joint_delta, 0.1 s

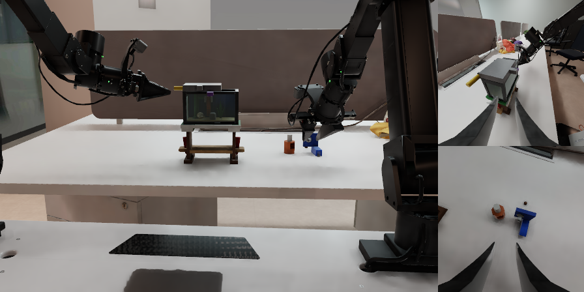R joints 3 113 75 -12 -12 -13, 500 -241 59, 59 23 -77, 35 -94 -1, 35. L joints -4 99 58 16 58 26, 418 112 180, 38 -90 -22, -93 -38 -4, 29. Camera -474 -85 264, 97 8 -23, 8 -100 0

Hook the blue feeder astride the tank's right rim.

R499518465616584598499 L505509486557515459501
